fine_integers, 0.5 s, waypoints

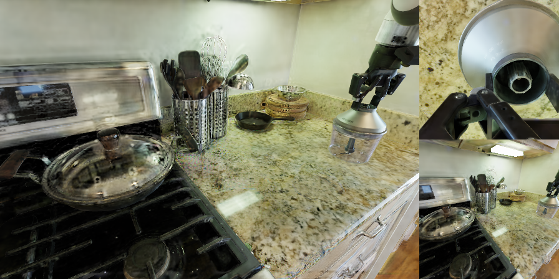R 493 -167 165, 13 -5 -99, 32 95 0, 56. Camera 193 502 355, 79 -41 -46, -47 -88 0
49291,-16660,16545,4894,29648,-394,5619

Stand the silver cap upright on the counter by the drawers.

49210,-16631,17933,4858,29640,-481,1632
